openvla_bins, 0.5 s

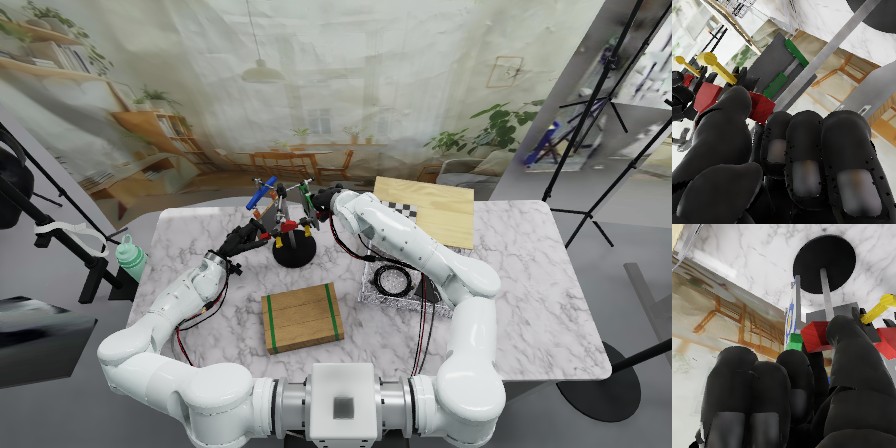R -46 -29 1180, -51 57 65, 12 79 -60, 14, tips 7 -130 190, 20 -144 183, 11 -119 114, 15 -111 103, 21 -115 96. L -224 38 1227, 98 -2 21, -13 -84 52, 14, tips -22 143 198, -15 154 196, -11 118 119, -7 115 105, 2 117 92. Camera 1290, -3 -56 -83

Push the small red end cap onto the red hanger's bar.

121 129 128 130 125 127 0 128 128 128 128 128 128 128 128 128 128 128 128 128 128 128 128 128 128 128 128 128 0 128 128 128 128 128 128 128 128 128 128 128 128 128 128 128
